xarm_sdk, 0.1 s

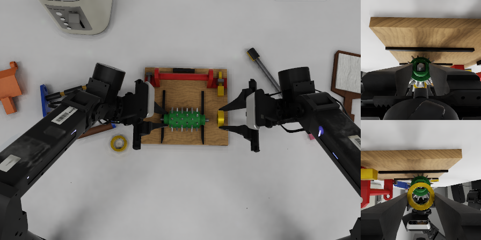R 335 -103 67, 0 85 -53, -100 1 2, 42. L 336 48 47, 0 -77 -64, 100 1 -1, 28. Camera 160 5 759, 24 0 -97, 2 -100 0
right.set_servo_cartesian([335.4, -102.6, 67.4, 178.3, 58.2, -92.1])
right.set_gripper_position(400)
left.set_servo_cartesian([336.4, 47.9, 46.8, -179.3, 49.9, 91.3])
left.set_gripper_position(267)

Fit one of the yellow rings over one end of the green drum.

right.set_servo_cartesian([336.3, -96.5, 60.1, 180.3, 59.7, -89.7])
right.set_gripper_position(0)
left.set_gripper_position(0)
